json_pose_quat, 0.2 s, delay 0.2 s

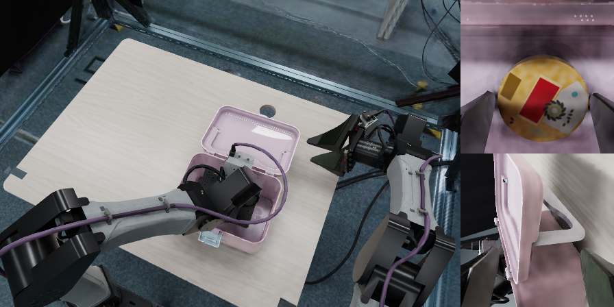R 499 -71 103, 15 94 -32, -3 -32 -95, 71. L 309 76 24, 56 4 -82, 5 -100 -1, 82. Camera 68 -39 801, 42 19 -88, 41 -91 0
{"right": {"position": [0.499, -0.071, 0.103], "rotation": [0.581, -0.810, 0.053, -0.052], "gripper": 0.071}, "left": {"position": [0.309, 0.076, 0.024], "rotation": [0.014, -0.955, -0.023, -0.296], "gripper": 0.082}}

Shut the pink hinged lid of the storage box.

{"right": {"position": [0.497, -0.071, 0.108], "rotation": [0.582, -0.810, 0.047, -0.058]}, "left": {"position": [0.311, 0.079, 0.114], "rotation": [0.008, -0.952, -0.024, -0.304]}}
